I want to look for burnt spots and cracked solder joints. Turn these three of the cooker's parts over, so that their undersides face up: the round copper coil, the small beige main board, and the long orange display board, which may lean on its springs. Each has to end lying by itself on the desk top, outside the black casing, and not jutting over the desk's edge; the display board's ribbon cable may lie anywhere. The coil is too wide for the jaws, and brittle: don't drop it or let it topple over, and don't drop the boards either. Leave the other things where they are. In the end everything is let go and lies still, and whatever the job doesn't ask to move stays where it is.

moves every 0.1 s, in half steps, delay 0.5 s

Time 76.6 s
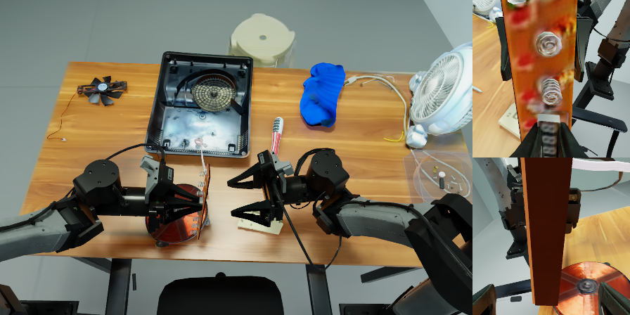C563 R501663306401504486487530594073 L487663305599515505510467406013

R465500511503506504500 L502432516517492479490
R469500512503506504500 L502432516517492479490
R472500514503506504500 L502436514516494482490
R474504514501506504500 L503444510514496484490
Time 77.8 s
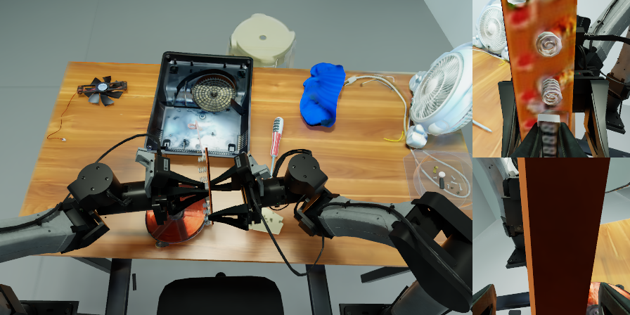C563 R490660304401502484485527595073 L490652308599501513513473404013

R491502509 L500506498
R495496507 L500506498
R499492504 L500504498
R500494502
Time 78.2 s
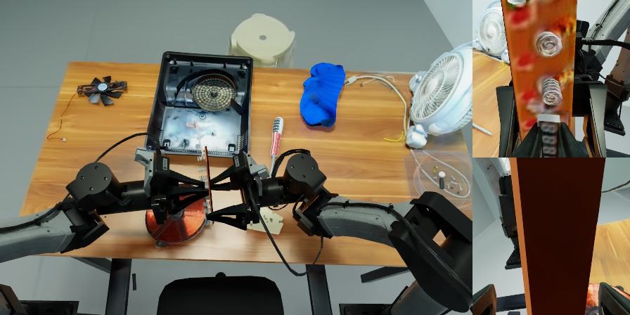C563 R489660305401502485486528595073 L490652308599500513513473404013

hold
hold
hold
hold
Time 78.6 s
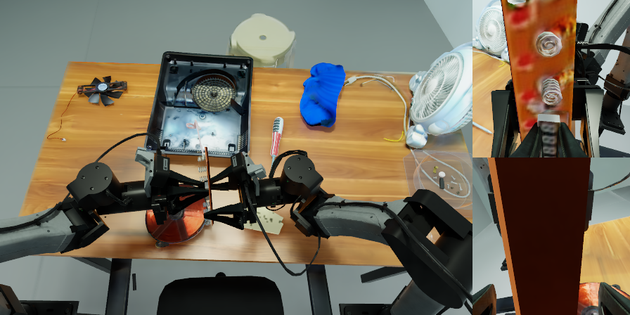C563 R488662306401502487488528595073 L490653308599501513513473405013

R500502498500500500460
R500500498500500500460
R500502498500500500460
R500502498500500500463
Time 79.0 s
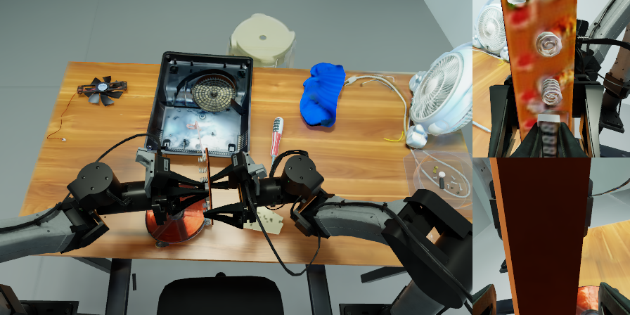C563 R488661306401501487488527596073 L490653308599502512512473404013

R500502498500500500464
R500502498500500500464
L500500500500500498514
L500500500500500498513
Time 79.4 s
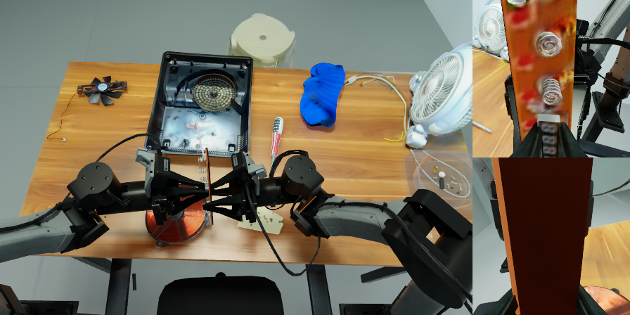C563 R488661306401501487488527596037 L490653308599502512512473404013

L500500500500500498511
hold
R501502496 L490502499
R501502496 L478502499
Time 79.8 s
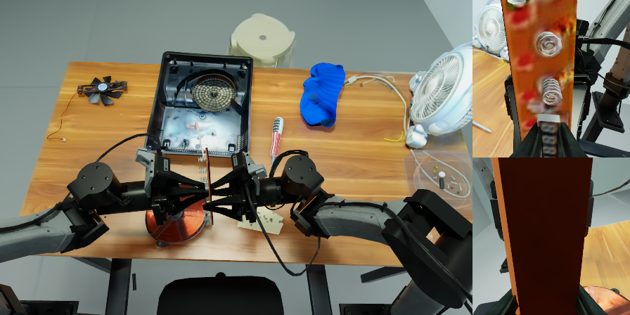C563 R488661306401501487488527596037 L490653308599502512512473404014

R516502498 L461504493492498501500
R531502502497498496490 L444508490484496502500
R555500506497502490490 L450516487473494506500
R574492508498504484490 L464528485463492509500
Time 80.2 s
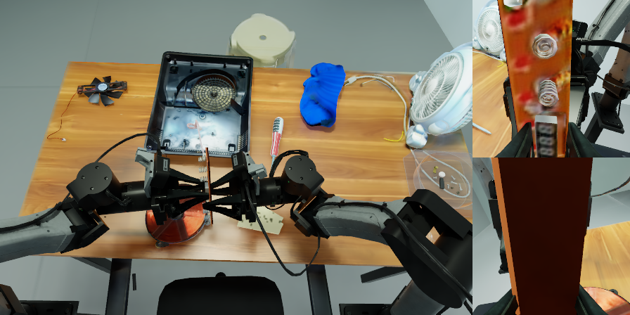C563 R488661306401500488489526596037 L490652307599501512512474404025

R580484507499506480490 L478540485455490510500
R575484502501504478490 L484550486449488513500
R568502498496502474490 L486554488447484513500
R566518495492502471490 L490552487447484513500
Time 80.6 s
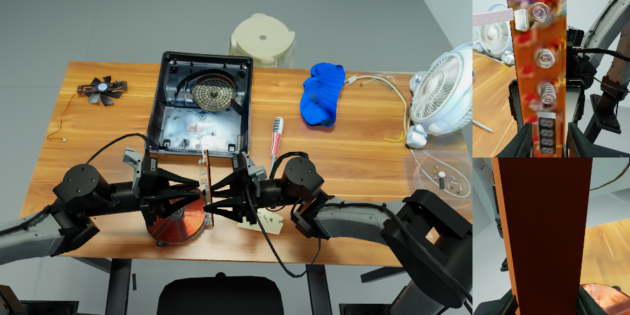C563 R490663306401503488489529595037 L483650306599499514513472405025

R566524495490502469490 L488552488449482513500
R564516493492502471490 L488554490449480513500
R564506495494502473490 L486556490449480513500
R562496495494502475490 L486558490450478515500
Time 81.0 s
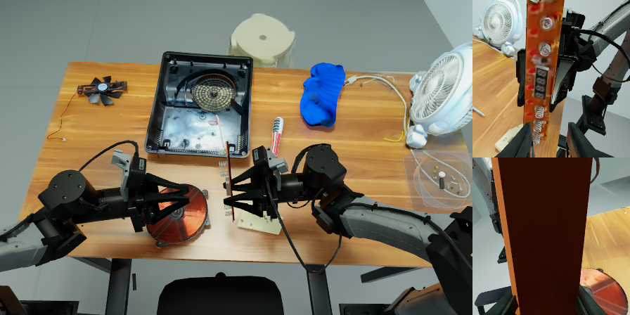C563 R500658308401509493495528596037 L481651304599502516516458411025

R564492495496502474490 L484558490450478515500
R566494495494502473490 L482560488450476515500
R570496494494504471490 L480562489452476515500
R574498494494506469490 L478564489452474515500
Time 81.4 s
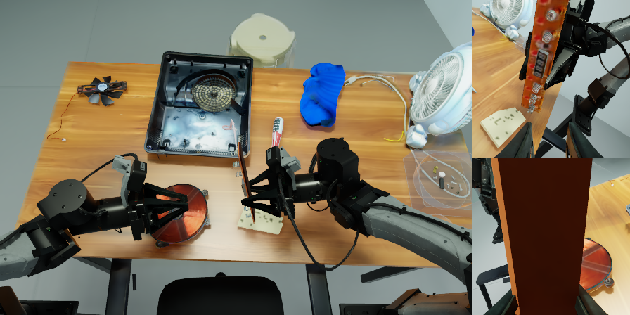C563 R510662309403525496505533594036 L480653300597509521522439424025

R581500491493506465490 L476564489452474515500
R585500488493506463490 L474564489454472515500
R593498487492506459490 L472564488454472515500
R599500484492508457490 L470566488456470516500
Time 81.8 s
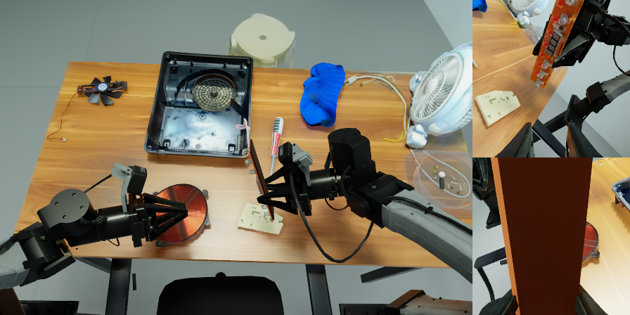C563 R517662310407536498511534593036 L479656298595516526529427438025

R602502482490508455490 L468566488456470516500
R604506479487508453490 L464566489456468516500
R606510477487508451490 L460570487458466516500
R604514477485508450490 L458570488458464518500
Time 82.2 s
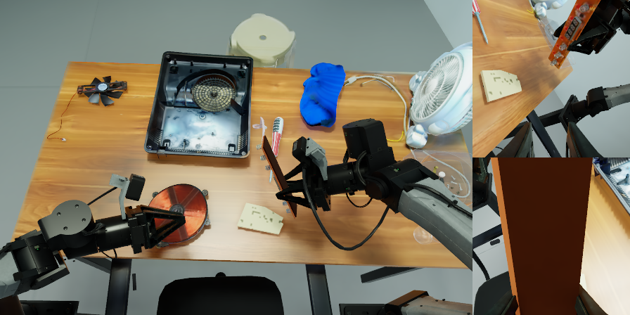C563 R528662313414551501521534592036 L478660295592523530535417456025

R602524478483510448490 L454572488460464518500
R600530478482512446490 L450572491462462517500
R594538479482512446490 L444574492464460515500
R590540481482512446490 L442574490466458517500
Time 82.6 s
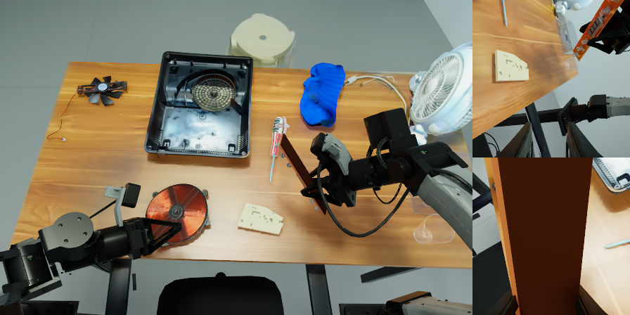C563 R542663314427568506535530589036 L475663292588532535541412476025

R577552485482514446490 L438574492468456515500
R567560487484516446490 L437572495470454514500
R550572485485516450490 L431578498472452514500
R538584481485516454490 L427578498475452512500
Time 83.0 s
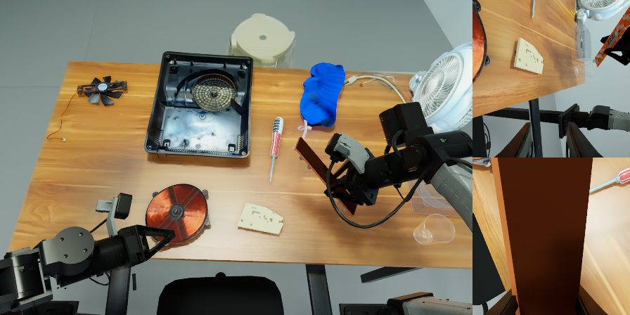C563 R557667315450586507548521585036 L471669288581541541545411500025

R530592484488516459490 L425582500481452509500
R527590488491516463490 L426584504485452508500
R523558495495512477490 L443566508491462509500
R520550497497512482490 L453562513497472506506
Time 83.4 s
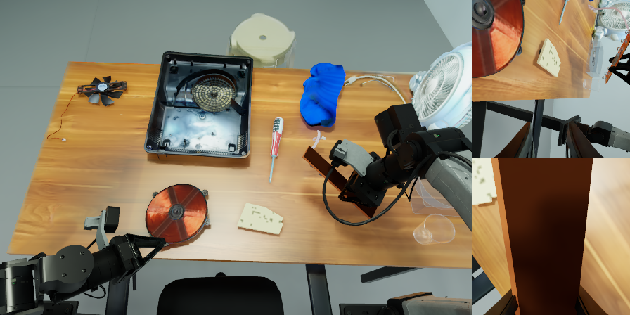C563 R566676315474596505558512581036 L465674285574548547544413520025

R516544498498510486490 L462560513501478504506
R513544490496508486490 L465560511503484506500
R510542486495506491490 L475544508503488504500
R510536486495504493490 L483528508504492501500
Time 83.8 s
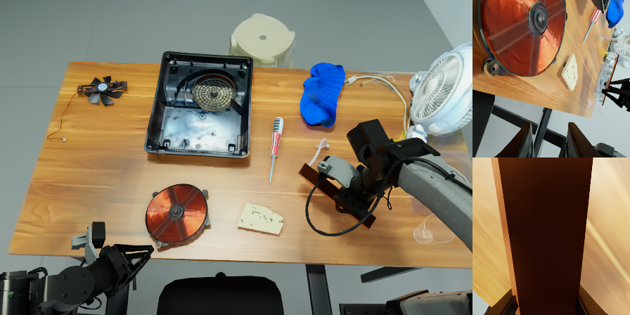C563 R568689313491600500562506578036 L459682283566552554540415534025

R510530486495504495490 L485522506504492501500
R510526486494502497490 L483522506505494505500
R508522485494502497490 L482520504503494508500
R508520485494502497490 L481520507503494508500
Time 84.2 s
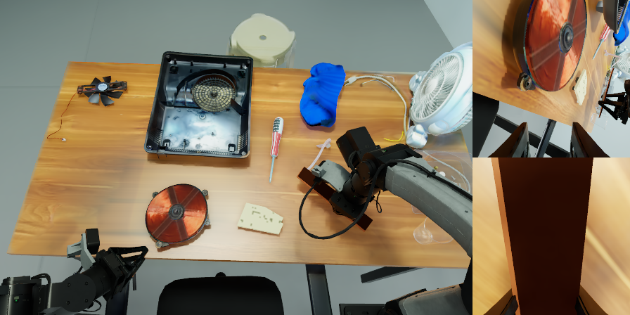C563 R569696314498600501565501576036 L455688284562553558537415538031

R510520482494502497490 L480522505501494510500
R509520481492502497490 L478524505501494510500
R509520481492502499490 L478524505502494512500
R507514481492502499490 L480522503501496510500
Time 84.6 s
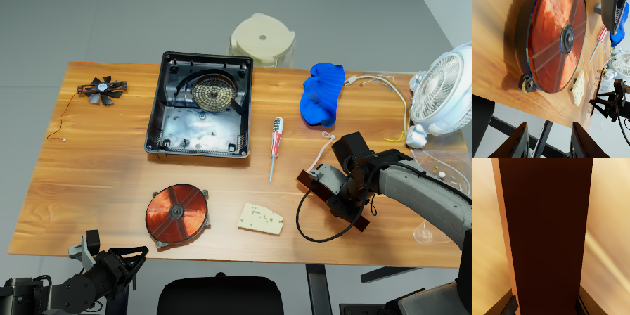C563 R570701315499600502566499575036 L455689284563550559533413537031

R509508481492502499490 L486516502501498508500
R509508479492502497490 L492512501501498506500
R509508479492502497490 L496506501
R509508479492502499490 L498504500
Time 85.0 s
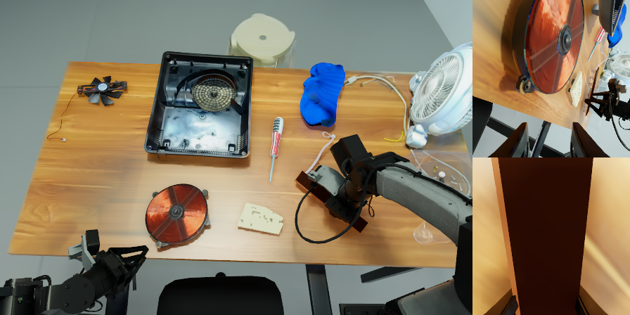C563 R570704315500600502566498575036 L455689284563549560533413537031

R509508479492502499490
R509508479492502499490
R507508479492500499490
R507508479492500499490
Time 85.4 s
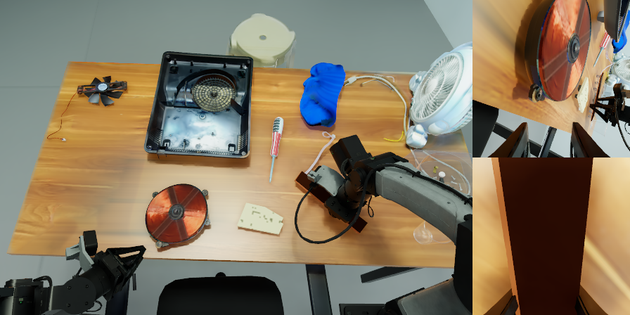C563 R570704315500600503566498575036 L453692285559551562536414537031

R507508479492500499490
R507508479492500499490
R507508479492500499490
R507508479492500499490
R505504489496500499490 L504504501
R502502500500500500490 L506510503502500498500
L515516508503502495500
L520522511505502493500
R503502495 L528516514507502489500
R503502495 L535506517508502483500
R503502495498500500528 L543496520509504479500
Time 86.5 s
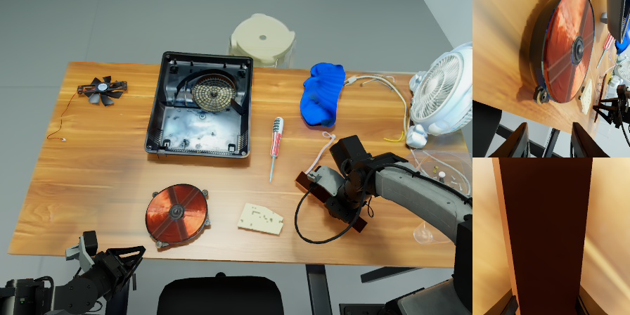C563 R570704315500600503566498575036 L453693285559552562537415537031

R503502495498500500528 L550488523509504477500
R501502496498500500526 L544490524508506483500
L537492521504506487500
R500496500 L532494516503506494500
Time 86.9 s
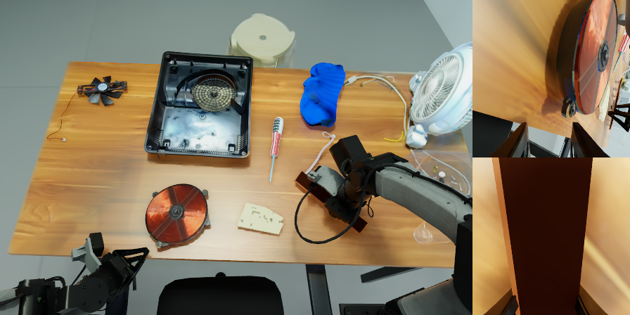C563 R570704315500600503566498575036 L453702286555555562541417537031

R500496500 L528494510501508496500
R500482500 L523496507502508498500
R500468500 L519496507502506498500
R498446500 L517496506
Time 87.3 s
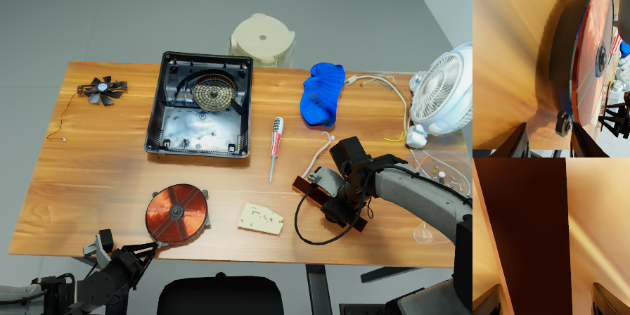C563 R570705315500600503566498575063 L458702290559549565534413535031

R499426504 L515496504
R500412500506500503500 L512496502
R501408494508500503500 L512496502
R505412479511500505500 L510496503500504500469
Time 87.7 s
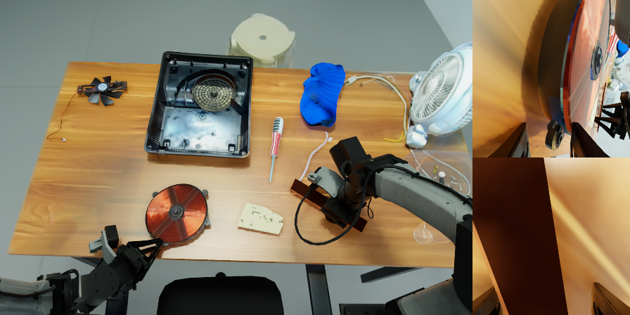C563 R570705314500600501566499575064 L460702292560547564533412534031

R508418471513500504500 L508496501500504500469
R509432466517500506500 L500508498499504504482
R509446466519500507500 L495514493497504506482
R508470473513500504500 L495514493497502506482
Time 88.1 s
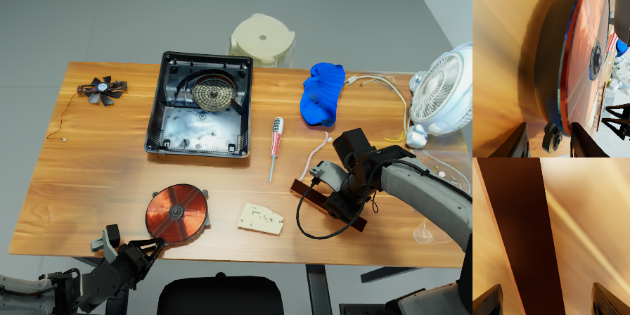C563 R570695315499600504566498575064 L461702292561547564533412533031

R505488481 L495514493497502506490
R501496492 L495508493497502506490
R501498496 L495502493497502506490
R501498496 L495486493
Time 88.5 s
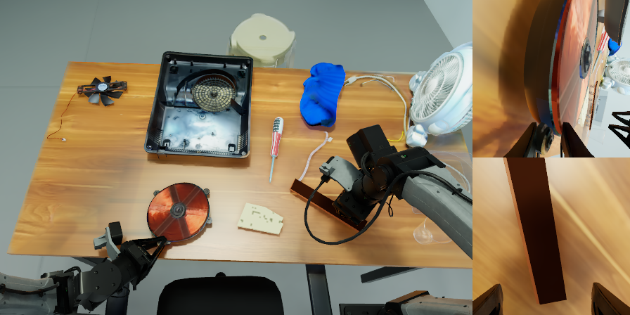C563 R571683312496599513566493575064 L463700293562544565530410532018

R501498496 L493474493
R501498496 L493464495
L495458497
L498458498500498502484
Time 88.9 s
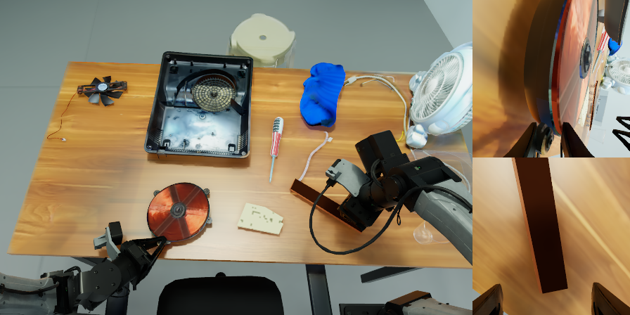C563 R571682310496599515566492574064 L463699293562544565531410532018

L500456502500498500484
L503458504502496498484
L507454505503496494490
L509452507505494491490
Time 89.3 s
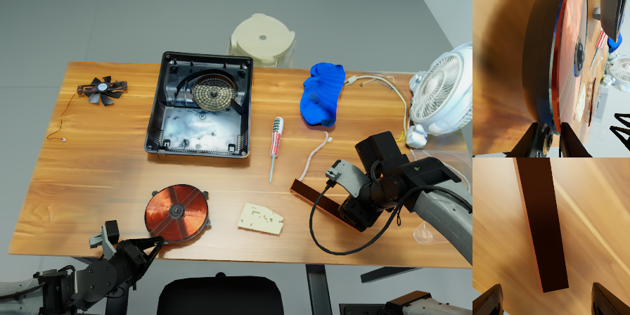C563 R572682310496599515566492574064 L462695292562546563533411533016

L511450509507494489490
L512446510506494487490
L514446512506494485490
L516442512508494485490
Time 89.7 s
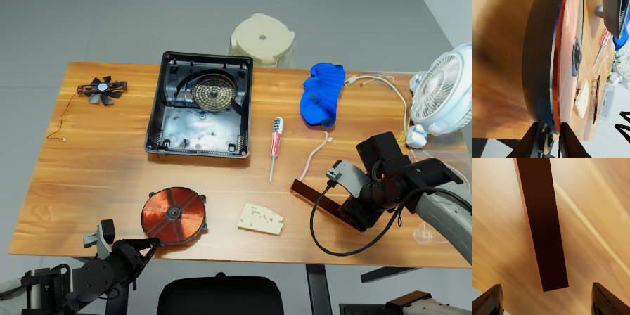C563 R572682310495599515566492574064 L460692290561551561538414534016

L518438512508494483490
L520438513509494481490
L520440515509492481490
L522442515509492479490
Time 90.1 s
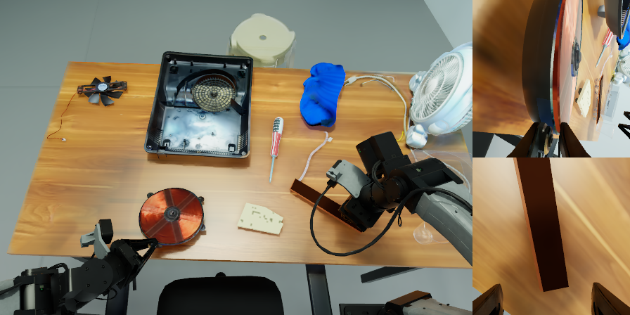C563 R572682310495599515566492574064 L459692290560553560540415535015

L522442515509492479490
L522444515511492478490
L522444515511492478490
L523444517509492479490
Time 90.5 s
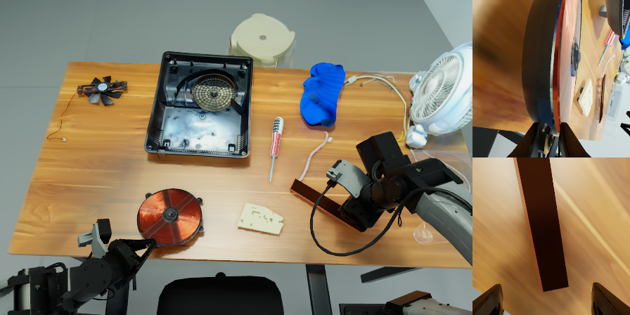C563 R572682310495599515566492574064 L459691289559555559542417536015

L521448517509494479490
L516456514507494481490
L501494504501498496491
L496504503502498500491
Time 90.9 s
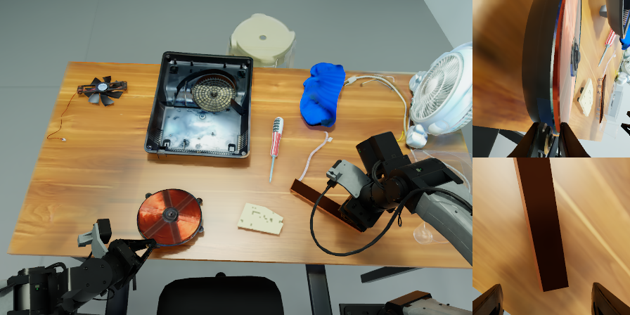C563 R572682310495599515566492574064 L459690289559555559542417536015

L496504503502498500491
L496504503
hold
hold
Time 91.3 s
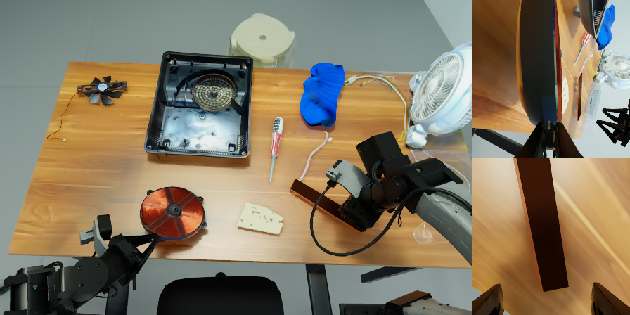C563 R572682310495599515566492574064 L462683291562547563533412534009

L504494501
L504494499
hold
hold
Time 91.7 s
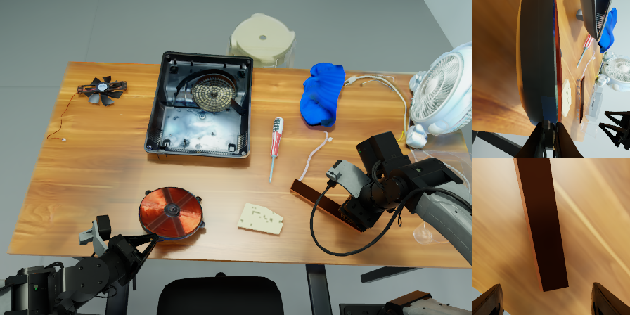C563 R572682310495599515566492574064 L461684291561548563534412534009

hold
hold
L500486500500502502491
L500472498503502504491
